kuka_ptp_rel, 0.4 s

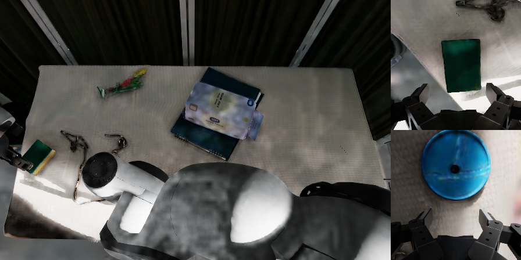R joints 26 26 26 -129 -23 151 119, 312 185 33, 0 0 -100, -100 6 0, 70. L joints 37 13 -1 -140 0 152 21, 394 539 69, -1 0 -100, -51 -86 0, 85. Camera 202 7 857, 38 1 -93, 7 -100 1

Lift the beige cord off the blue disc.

R: PTP_REL {A1 0.22, A2 0.69, A3 -0.57, A4 -0.25, A5 -0.88, A6 0.91, A7 0.53}
L: PTP_REL {A1 -0.23, A2 0.00, A3 0.12, A4 0.00, A5 -0.04, A6 0.00, A7 0.00}
L: GRIP(85.0)
